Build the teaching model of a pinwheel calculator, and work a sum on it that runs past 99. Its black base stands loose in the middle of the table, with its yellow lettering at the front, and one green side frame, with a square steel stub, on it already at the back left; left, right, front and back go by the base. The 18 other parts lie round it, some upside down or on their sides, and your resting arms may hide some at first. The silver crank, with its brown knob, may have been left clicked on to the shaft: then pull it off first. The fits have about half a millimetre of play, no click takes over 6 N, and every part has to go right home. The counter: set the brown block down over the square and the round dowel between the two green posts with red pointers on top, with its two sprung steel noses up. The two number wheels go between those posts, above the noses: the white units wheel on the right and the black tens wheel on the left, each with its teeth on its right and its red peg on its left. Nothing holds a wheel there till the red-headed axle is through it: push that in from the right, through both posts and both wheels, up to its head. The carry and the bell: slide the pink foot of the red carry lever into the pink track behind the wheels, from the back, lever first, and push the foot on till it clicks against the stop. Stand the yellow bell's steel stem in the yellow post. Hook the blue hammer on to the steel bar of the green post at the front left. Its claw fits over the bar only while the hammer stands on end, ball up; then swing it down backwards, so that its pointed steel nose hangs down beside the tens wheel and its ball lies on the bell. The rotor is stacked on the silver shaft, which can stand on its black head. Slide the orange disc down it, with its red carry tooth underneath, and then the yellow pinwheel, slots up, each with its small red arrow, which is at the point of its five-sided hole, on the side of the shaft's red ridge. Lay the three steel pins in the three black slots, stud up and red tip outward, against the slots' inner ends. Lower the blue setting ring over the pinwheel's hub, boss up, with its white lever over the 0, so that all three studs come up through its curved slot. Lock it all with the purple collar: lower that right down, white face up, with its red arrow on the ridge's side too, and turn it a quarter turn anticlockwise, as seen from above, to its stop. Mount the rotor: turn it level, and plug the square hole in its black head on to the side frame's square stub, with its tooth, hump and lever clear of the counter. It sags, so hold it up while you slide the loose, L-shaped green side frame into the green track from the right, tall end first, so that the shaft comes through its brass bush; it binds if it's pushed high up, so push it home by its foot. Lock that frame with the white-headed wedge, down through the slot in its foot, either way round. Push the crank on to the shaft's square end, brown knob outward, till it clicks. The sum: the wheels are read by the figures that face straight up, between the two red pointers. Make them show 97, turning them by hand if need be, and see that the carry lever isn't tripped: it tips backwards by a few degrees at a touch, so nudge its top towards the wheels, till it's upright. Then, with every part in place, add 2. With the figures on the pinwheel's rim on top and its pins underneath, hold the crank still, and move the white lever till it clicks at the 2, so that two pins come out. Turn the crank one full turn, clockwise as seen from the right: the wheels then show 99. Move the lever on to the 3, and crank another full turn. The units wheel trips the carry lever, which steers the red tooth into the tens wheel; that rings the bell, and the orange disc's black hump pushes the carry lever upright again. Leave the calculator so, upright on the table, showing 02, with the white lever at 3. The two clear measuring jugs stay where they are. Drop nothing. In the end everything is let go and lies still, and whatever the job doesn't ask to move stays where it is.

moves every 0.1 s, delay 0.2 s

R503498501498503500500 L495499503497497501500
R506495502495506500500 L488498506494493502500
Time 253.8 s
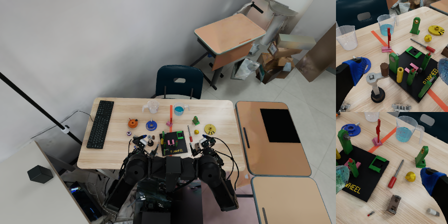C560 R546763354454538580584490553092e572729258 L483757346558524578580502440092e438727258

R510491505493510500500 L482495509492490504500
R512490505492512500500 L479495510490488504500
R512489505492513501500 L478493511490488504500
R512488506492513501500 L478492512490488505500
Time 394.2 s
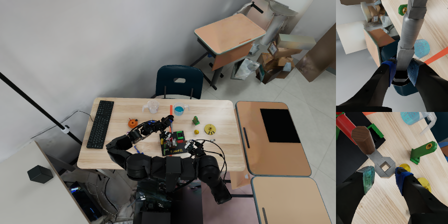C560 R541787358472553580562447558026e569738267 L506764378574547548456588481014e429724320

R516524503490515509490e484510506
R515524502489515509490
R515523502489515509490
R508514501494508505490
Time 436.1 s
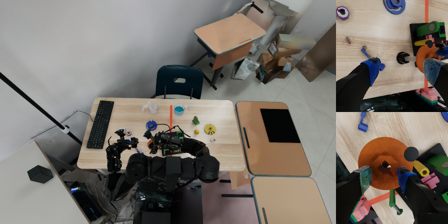C560 R476781349469594513547503588032e545736326 L453762351535574557592460496056e437735268

R500507499
R500507499
R499507499
R499507499
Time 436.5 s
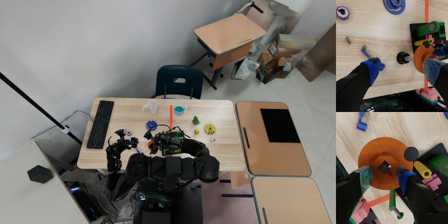C560 R476783349470594513547503588032e545737326 L453762351535574557592460496056e437735268

R499507499
R499507499e497506492
R499506499e497506492
R498506498
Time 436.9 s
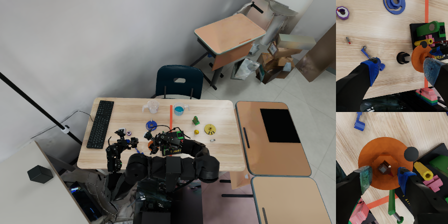C560 R476786349470594514547502588032e545738325 L453762351535574557592460496056e437735268

R498506500
R498505499
R498505499
R497506499
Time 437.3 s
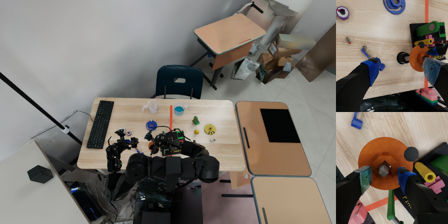C560 R477789349470594513547503588032e544739323 L453762351535574557592460496056e437735268

R498507499
R499507498e496505492
R498506498e495506491
R498505498
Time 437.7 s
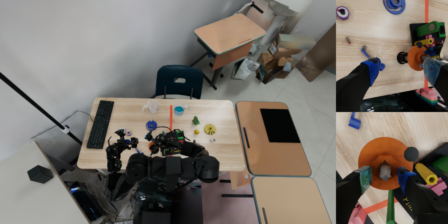C560 R477792349470594514547502588032e544740322 L453762351535574557592460496056e437735268

R497505499
R497506499
R498506499
R498506499
